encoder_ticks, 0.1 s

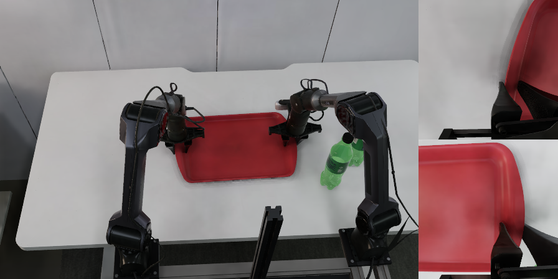R joints 19 122 -73 -6 40 24, 376 -182 23, 7 1 -100, 0 -100 -1, 31. L joints -17 125 -76 -3 45 -16, 372 181 21, -1 -3 -100, 1 -100 3, 31. Camera -469 153 1216, 59 -5 -81, -7 -100 0
2266,3440,1217,1984,2505,2317,31,1849,3473,1179,2016,2555,1869,31

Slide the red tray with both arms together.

2267,3439,1219,1982,2502,2319,16,1849,3474,1184,2024,2549,1866,16
